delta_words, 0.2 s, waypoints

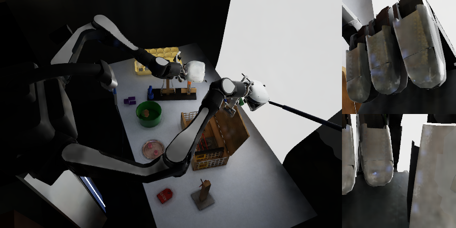R 280 785 653, -13 76 64, -99 -7 -12, 19, tips 34 94 68, 35 48 74, 22 72 5, 35 72 -11, 51 70 -24. L 89 868 869, -1 99 10, 100 1 2, 34, tips 37 -101 73, 37 -42 74, 19 -71 12, 34 -70 -2, 41 -78 -26. Camera 1023, 0 80 60, 100 0 0

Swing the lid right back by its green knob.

R right 6 down 4 tipright 1 close 14t500500500i500500500 L right 3 down 5 away 3 tipnear 1 open 6t500500500i500499500
